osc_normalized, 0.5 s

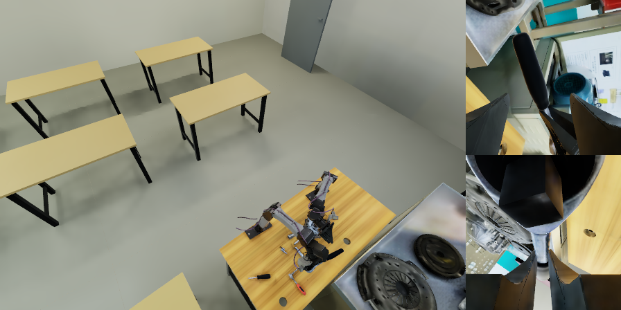R 422 -161 261, 53 23 -82, -85 9 -52, 12. L 363 -57 291, 97 18 -14, 19 -28 94, 65. Camera 456 -805 1641, -56 33 -76, 50 86 0

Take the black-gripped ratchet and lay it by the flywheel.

[0.004, -0.009, -0.015, -0.006, 0.004, -0.002, 1.00, 0.027, -0.110, -0.010, -0.097, -0.053, 0.067, -0.46]
